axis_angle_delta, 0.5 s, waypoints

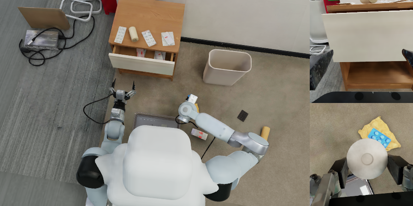R 421 -169 150, 31 -10 -95, -36 -93 -2, 54. L 487 214 385, 100 -3 -8, -3 -100 -3, 101. Camera -5 9 1549, 30 2 -95, 10 -100 1

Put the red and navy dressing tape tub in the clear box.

right position: -12.3 7.8 0.9; rotation: -0.24 0.97 0.02 2.4; gripper: 3.9
